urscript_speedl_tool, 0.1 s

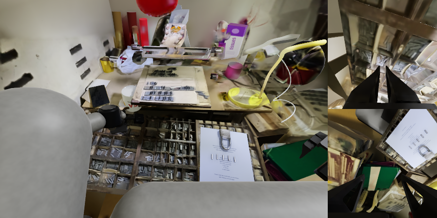R 425 400 157, 1 100 0, -49 0 87, 89. L -203 573 418, -9 97 24, 17 25 -95, 14. Base. Camera 522, 0 72 69, 100 0 0

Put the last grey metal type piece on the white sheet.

speedl(in_tool([0.000, 0.000, 0.000, 0.00, 0.00, 0.00]), a=5) # right
rq_move(2) # right
speedl(in_tool([-0.004, 0.031, 0.019, -0.06, -0.02, 0.01]), a=5) # left
rq_move(212) # left
set_base([0.000, 0.000, 0.00])
